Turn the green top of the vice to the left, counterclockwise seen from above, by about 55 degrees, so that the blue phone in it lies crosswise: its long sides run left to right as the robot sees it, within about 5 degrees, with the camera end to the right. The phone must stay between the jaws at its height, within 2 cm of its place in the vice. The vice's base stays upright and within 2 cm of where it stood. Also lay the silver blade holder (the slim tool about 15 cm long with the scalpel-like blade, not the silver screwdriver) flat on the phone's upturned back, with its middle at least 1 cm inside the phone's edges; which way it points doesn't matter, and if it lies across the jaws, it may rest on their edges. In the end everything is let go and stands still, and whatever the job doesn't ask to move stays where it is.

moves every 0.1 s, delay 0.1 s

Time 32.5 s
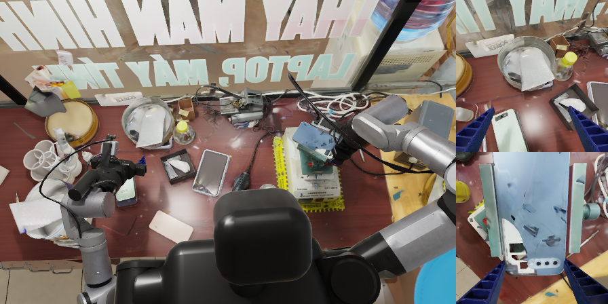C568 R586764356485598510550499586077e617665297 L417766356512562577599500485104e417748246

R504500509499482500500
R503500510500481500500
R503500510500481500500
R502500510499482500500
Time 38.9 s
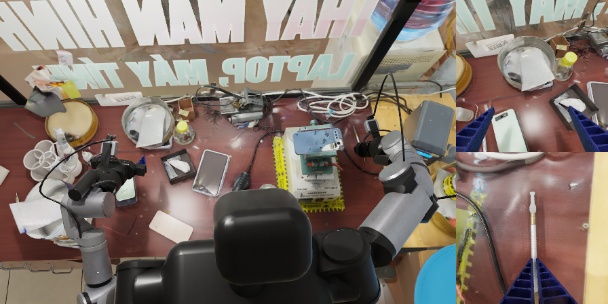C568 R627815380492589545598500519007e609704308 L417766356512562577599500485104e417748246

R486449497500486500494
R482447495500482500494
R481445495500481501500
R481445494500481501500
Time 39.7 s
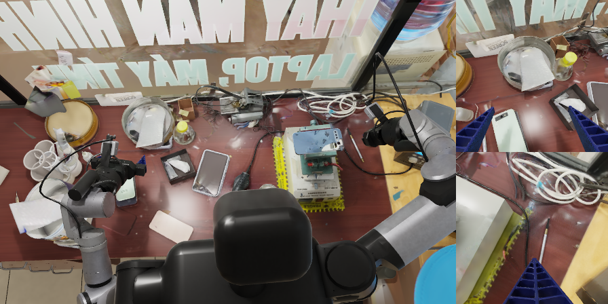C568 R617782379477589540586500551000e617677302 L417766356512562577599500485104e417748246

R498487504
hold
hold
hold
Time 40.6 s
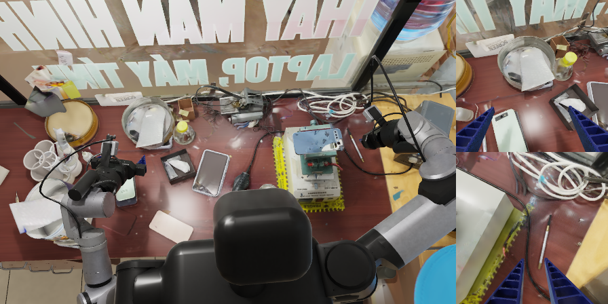C568 R618785377478590539586499552030e617678303 L417766356512562577599500485104e417748246

R502514502
R503514503500503499500
R504515502500504499500
R503515501500504499500
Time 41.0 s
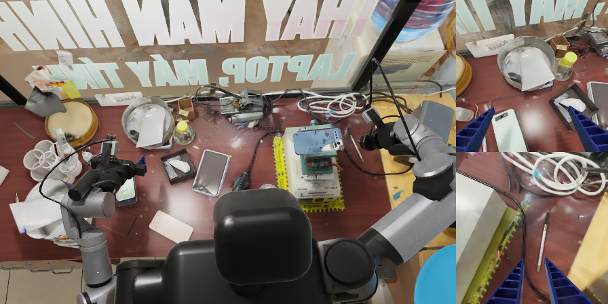C568 R619790378480590539588498548030e616682305 L417766356512562577599500485104e417748246

R504515502500503499500
R503515502500503499500
R504514502500504499500
R503512502500503500500
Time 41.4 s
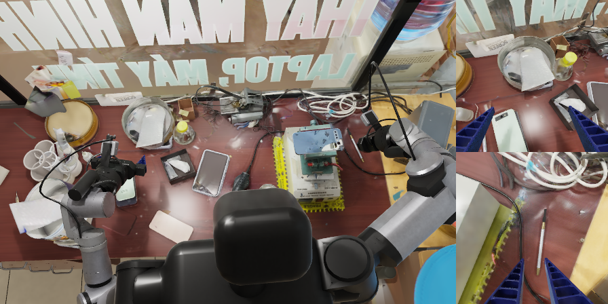C568 R620796379483590540590497543030e614686306 L417766356512562577599500485104e417748246

R503513502500503499500
R503514502500503499500
R502514501500503499500
R504512502500503499500
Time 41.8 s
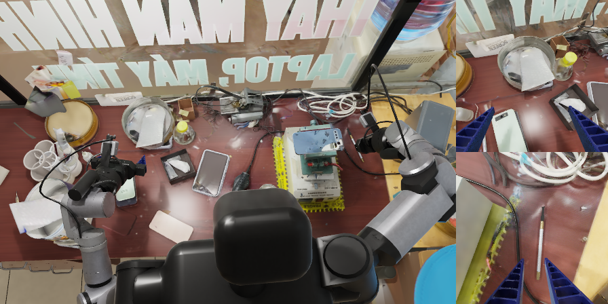C568 R621801379485590541592497540030e613689308 L417766356512562577599500485104e417748246

R502511502
R502510501500502500500
R502509501500503500500
R502508502
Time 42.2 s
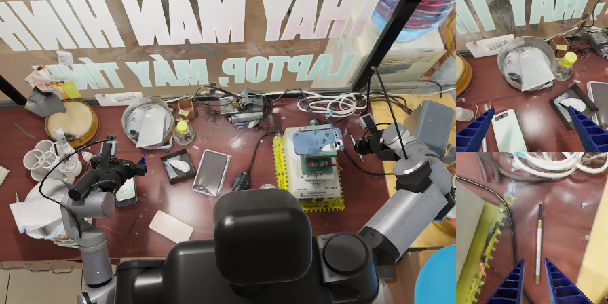C568 R622806380487590541593497536030e611694309 L417766356512562577599500485104e417748246

R502507502500502499500
R501507501
R502505500
R502505500500501499500
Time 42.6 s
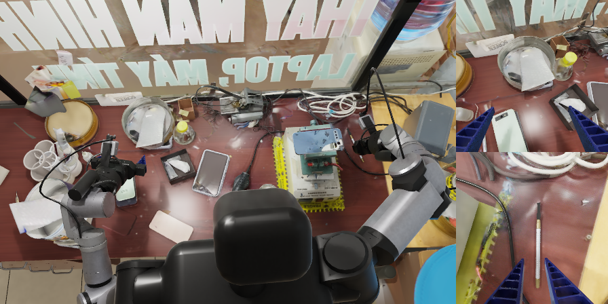C568 R622808380489590541594496534030e610696310 L417766356512562577599500485104e417748246

R501505501
R501505501500501500500
R502504500
R500504500
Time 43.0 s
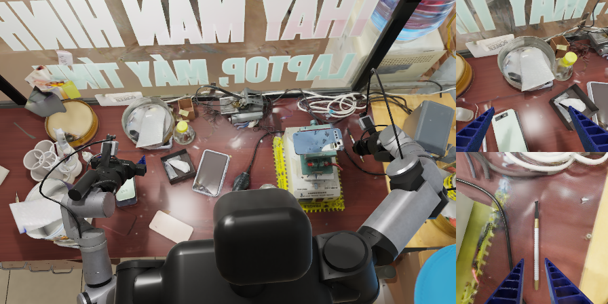C568 R623810380490590541594496533030e610698310 L417766356512562577599500485104e417748246

R500504501500501500500
R500504501
R500504500500501500500
R501504500
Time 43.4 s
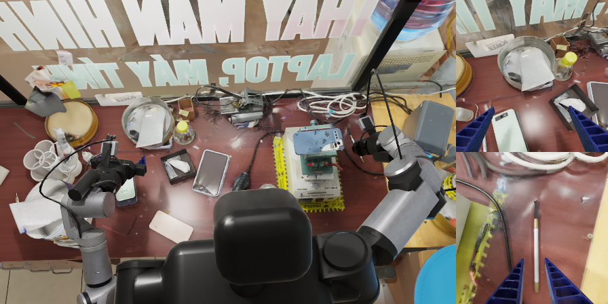C568 R623811380490590542595496531030e609699310 L417766356512562577599500485104e417748246

R501504501500501499500
R501504501
R500504501
R501504500500501500500
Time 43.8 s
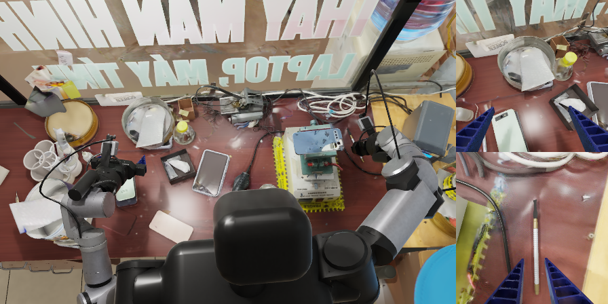C568 R623813381491590542595495530030e608701311 L417766356512562577599500485104e417748246

R500504500
R500502500
hold
hold
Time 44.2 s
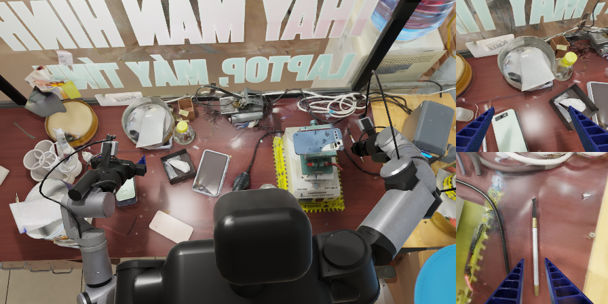C568 R623814381491590542595495530030e608702311 L417766356512562577599500485104e417748246

hold
R500502501
R500503501
R501504500
R501503500
R500503500
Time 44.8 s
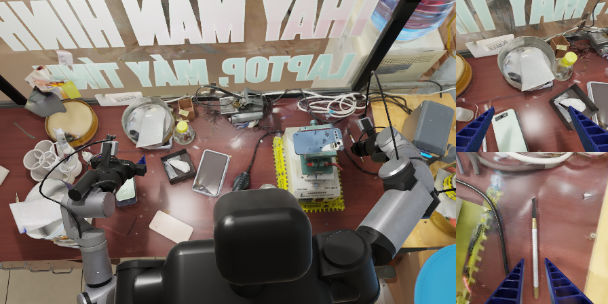C568 R624815381491590542595495530030e607703311 L417766356512562577599500485104e417748246

R500504501500501500500
R501504501
R501504500
R501503500
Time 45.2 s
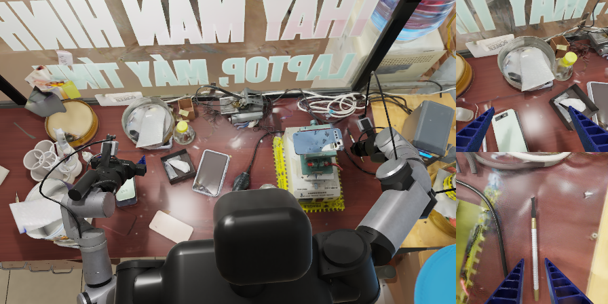C568 R624816381492590542596495529030e607705311 L417766356512562577599500485104e417748246

R500504500
R500503501
R501503501
R501503501500500500489
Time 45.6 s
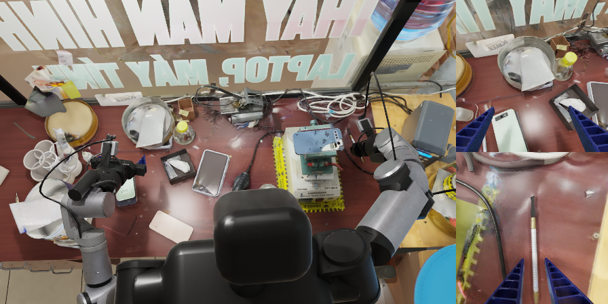C568 R624817381492590542596495529030e606707311 L417766356512562577599500485104e417748246

R500504500500500500489
R500503500500500500493
R500503499
R500502500
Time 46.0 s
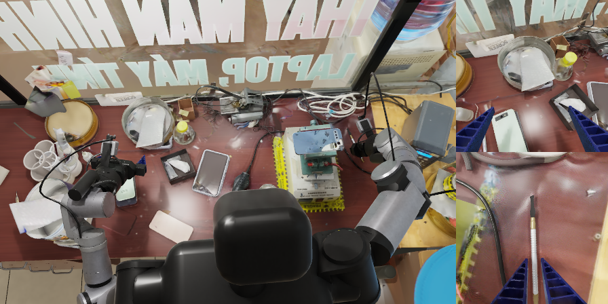C568 R624818381492591542596496529020e605709311 L417766356512562577599500485104e417748246

R500503500
R500503500
R500503500
R500503500
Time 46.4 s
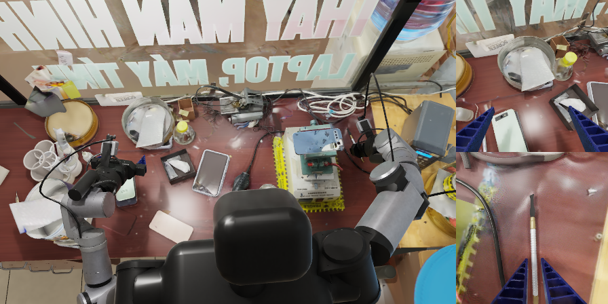C568 R624819382492590542596495529020e605710310 L417766356512562577599500485104e417748246

R499503499
R500500500
hold
hold
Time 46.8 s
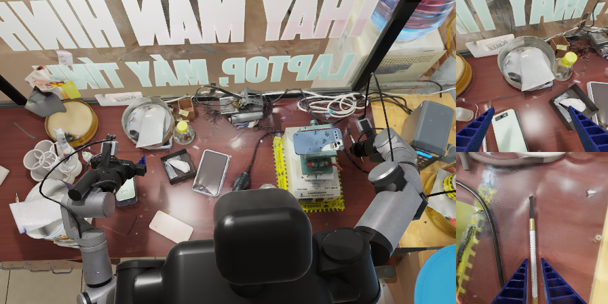C568 R624819382492590542596496529020e604711311 L417766356512562577599500485104e417748246

hold
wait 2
R500501500
R500501500500500500481
R500501500500500500481
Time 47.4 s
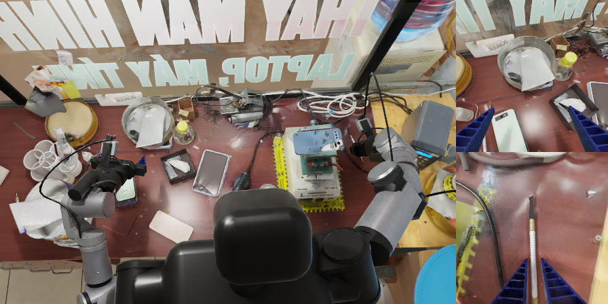C568 R624819382492590542596495529014e604711311 L417766356512562577599500485104e417748246

R500501500500500500493
R500501500500500500495
R500501499500500500495
R499501499500500500495
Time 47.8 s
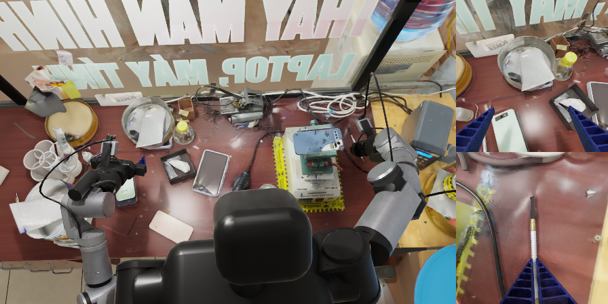C568 R625819382492590542596495529006e604711311 L417766356512562577599500485104e417748246

hold
hold
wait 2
R499499499
R499497499
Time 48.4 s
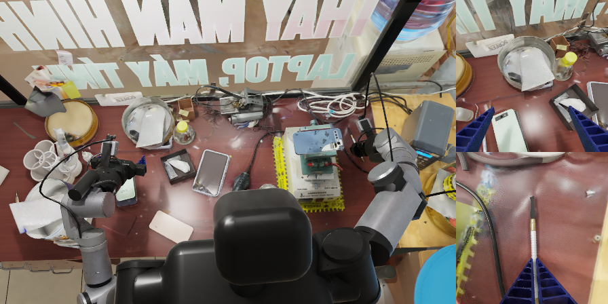C568 R624819382492590542596495529006e604711311 L417766356512562577599500485104e417748246

R500494500
R502491502
R502494502
R501497501
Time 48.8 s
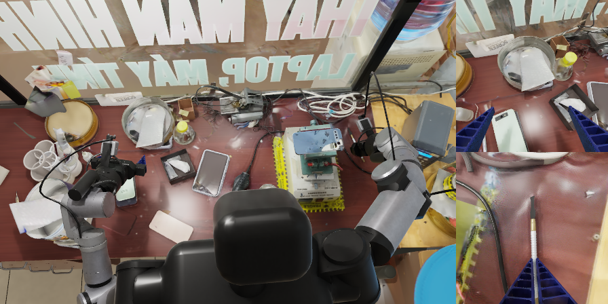C568 R624817382492591542596496529006e605708311 L417766356512562577599500485104e417748246

hold
R502498502
R502499502
hold
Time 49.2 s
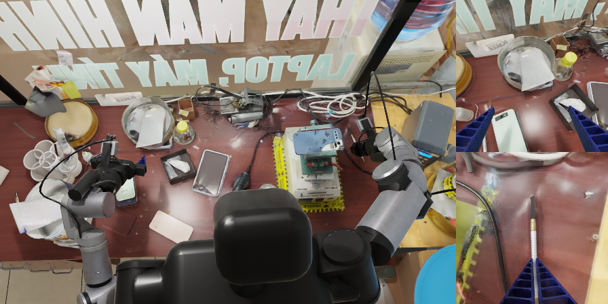C568 R624817382492591542596495529006e606707311 L417766356512562577599500485104e417748246

hold
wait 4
R500492500
R500485500
R498470500501496500495
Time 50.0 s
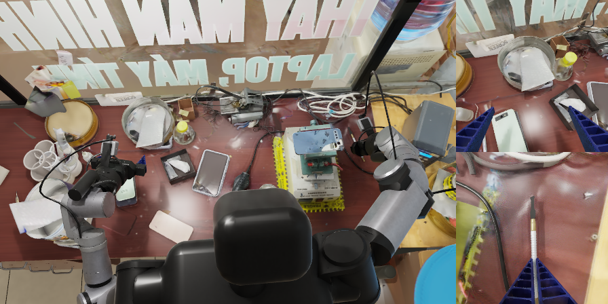C568 R624815382492590542596496529006e607704311 L417766356512562577599500485104e417748246

R493460497500492500495
R489451496500486500495
R484449495500482500495
R484447494500481500495
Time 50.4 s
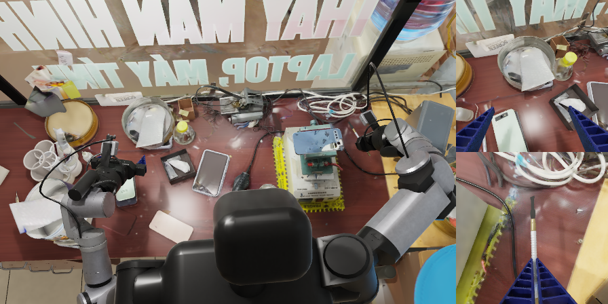C568 R621798381486590540590495543006e612689308 L417766356512562577599500485104e417748246

R483447494500481501495
R484447495501481501495
R484447495501481500495
R484446495500481500495
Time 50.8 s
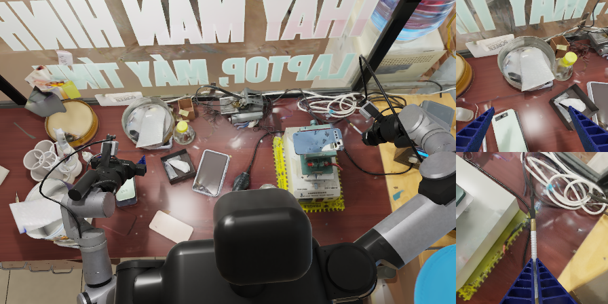C568 R614777378475590534574495567006e616675303 L417766356512562577599500485104e417748246

R484446495500481500495
R486450497501482500495
R488454498502482500495
R494473500501489500495
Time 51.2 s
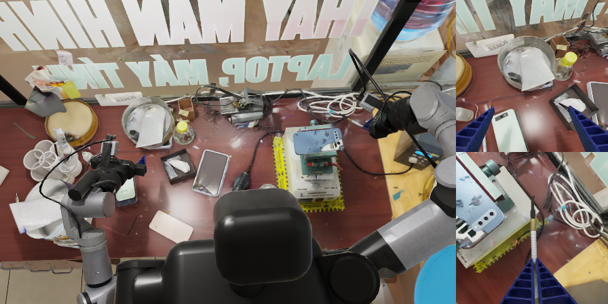C568 R608758376467591526555496583006e617667299 L417766356512562577599500485104e417748246

R499491502
hold
hold
hold
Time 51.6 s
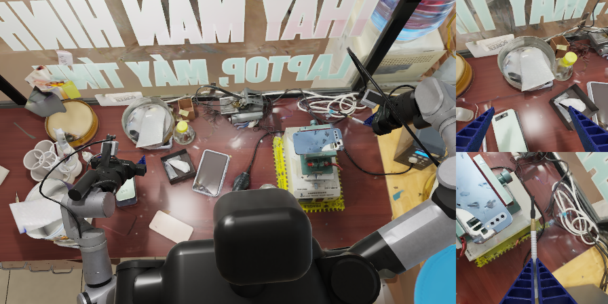C568 R607752376465590524547495588006e616666299 L417766356512562577599500485104e417748246

R478503496500490500495e498499502
R431509481500468500495e491496509
R398512464500452500495e486493514
R416507464500460500495e487494512
R462502481500481501495e494498506
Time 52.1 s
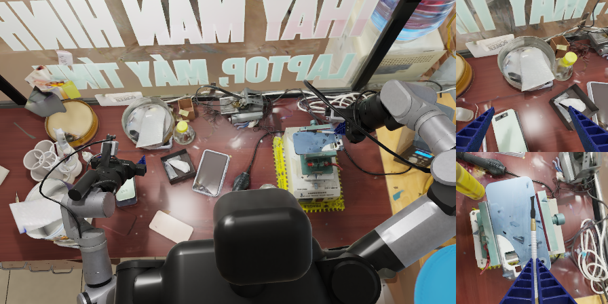C568 R580755367458591506503495600006e613664302 L417766356512562577599500485104e417748246

R492500496500496500495
hold
hold
hold
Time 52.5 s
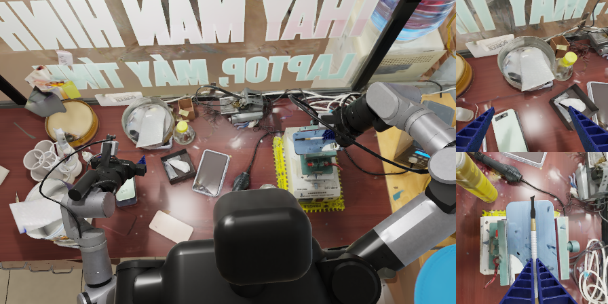C568 R574755365458591502493495600006e612664303 L417766356512562577599500485104e417748246

hold
R501504500
R501508500
R501512500
R500513500
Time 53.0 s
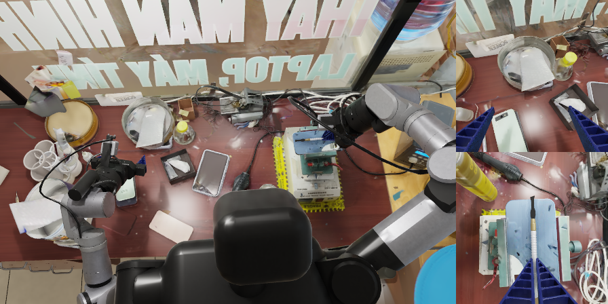C568 R574757364458591501493495600006e612664303 L417766356512562577599500485104e417748246

R500509500
R501505500
R501502500500500501517
R501501500500500501517
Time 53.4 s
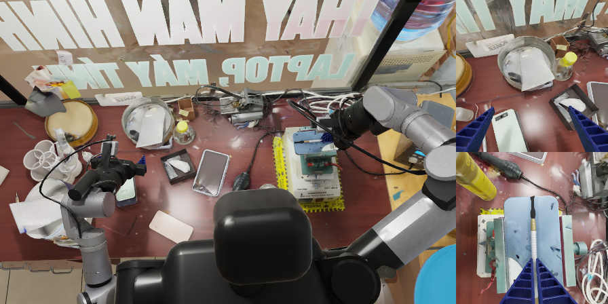C568 R574760364458591501493495600006e611665304 L417766356512562577599500485104e417748246

R501500500500500500513
R501501500
hold
hold
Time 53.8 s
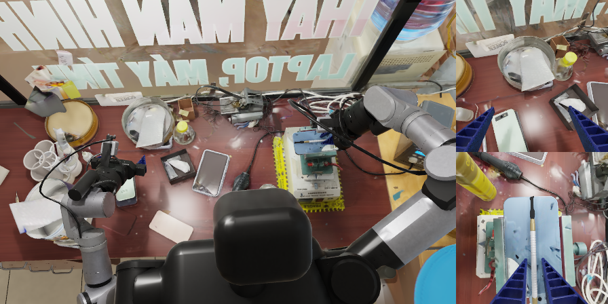C568 R574760365457590501492495600021e612665304 L417766356512562577599500485104e417748246

hold
R501491500
R501482500
R508468503
R517460504
R525460507
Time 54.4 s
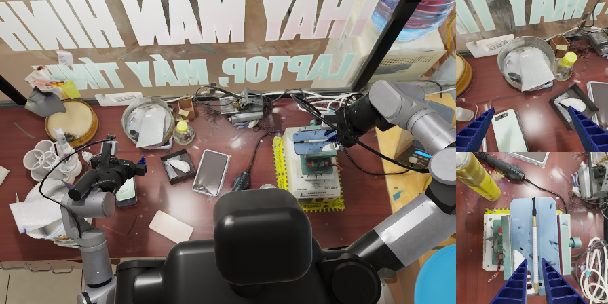C568 R576752364458591500492496600021e612663302 L417766356512562577599500485104e417748246

R529463507
R518477506
R504491504
R498498501
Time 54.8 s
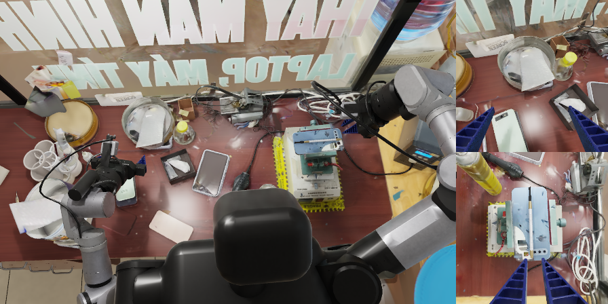C568 R585741365458591501493496600021e613661300 L417766356512562577599500485104e417748246

R498498501
R499498501
R499498501
R499498501
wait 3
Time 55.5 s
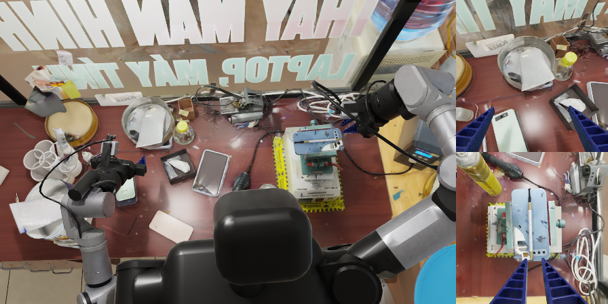C568 R585741365458591501492495600021e613661300 L417766356512562577599500485104e417748246

hold
hold
hold
hold
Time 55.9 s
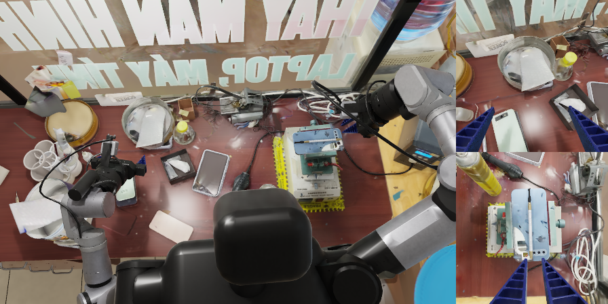C568 R585741365457590501492495600021e613661300 L417766356512562577599500485104e417748246

hold
hold
hold
hold
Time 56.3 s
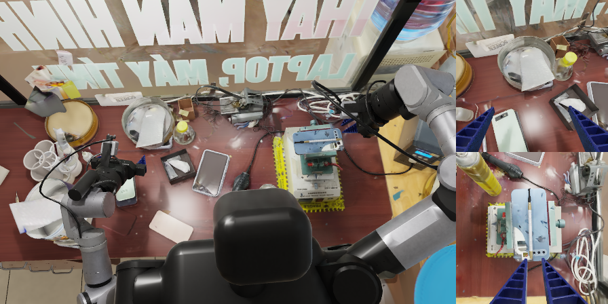C568 R585741365457590501492495600021e613661300 L417766356512562577599500485104e417748246

hold
hold
hold
